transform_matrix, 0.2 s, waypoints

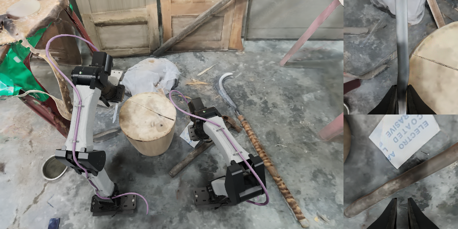R 241 -174 149, 15 -2 -99, 9 -100 3, 12. L 362 168 328, 36 -6 -93, -22 -98 -2, 11. Camera -127 -43 968, 52 -1 -85, -6 -100 -2
right matrix: 0.985 0.090 0.149 0.241 0.093 -0.996 -0.016 -0.174 0.146 0.030 -0.989 0.149; gripper: 0.012
left matrix: 0.905 -0.220 0.365 0.362 -0.212 -0.975 -0.062 0.168 0.369 -0.021 -0.929 0.328; gripper: 0.011

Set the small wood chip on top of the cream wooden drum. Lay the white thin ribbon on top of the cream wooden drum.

right matrix: 0.972 0.140 0.188 0.254 0.138 -0.990 0.026 -0.192 0.190 0.000 -0.982 0.110; gripper: 0.010
left matrix: 0.907 -0.160 0.389 0.314 -0.110 -0.983 -0.149 0.102 0.406 0.093 -0.909 0.341; gripper: 0.000
